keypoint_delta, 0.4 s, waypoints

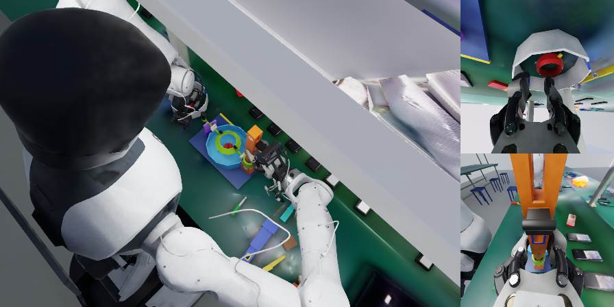R 68 907 358, -69 14 71, 72 1 69, 35. L -149 1069 625, 8 96 25, -95 0 31, 27. Camera 1131, 0 94 35, 100 0 0

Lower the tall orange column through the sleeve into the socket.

R499511500526501525475500476 L500500500505500499496500501
